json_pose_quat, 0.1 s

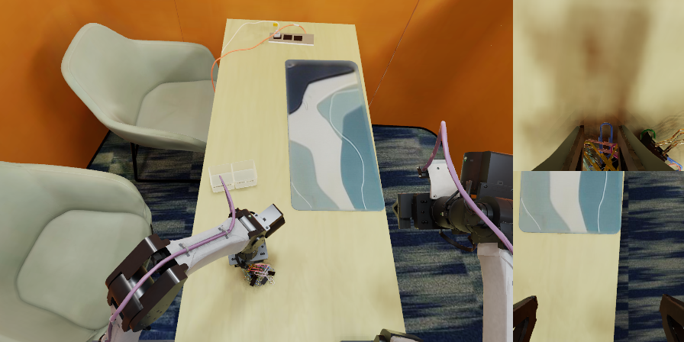R 278 -351 295, 46 0 -89, 2 -100 1, 90. L 242 20 16, -2 2 -100, 18 -98 -2, 23. Camera 24 2 899, 50 -1 -87, -1 -100 1
{"right": {"position": [0.278, -0.351, 0.295], "rotation": [0.004, 0.972, 0.011, 0.236], "gripper": 0.090}, "left": {"position": [0.242, 0.020, 0.016], "rotation": [0.009, -0.996, -0.088, 0.008], "gripper": 0.023}}

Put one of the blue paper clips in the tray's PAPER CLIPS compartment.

{"left": {"position": [0.244, 0.018, 0.007], "rotation": [0.004, -0.996, -0.084, 0.005], "gripper": 0.022}}
